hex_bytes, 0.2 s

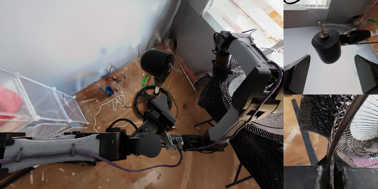R 403 647 247, 39 90 -19, 90 -42 -15, 2. L 67 488 94, 69 37 62, -14 91 -38, 87. Camera 726, -1 96 27, 100 2 0

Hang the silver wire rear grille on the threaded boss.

7F98028038027F37F9FFF8F686D77584289E890000
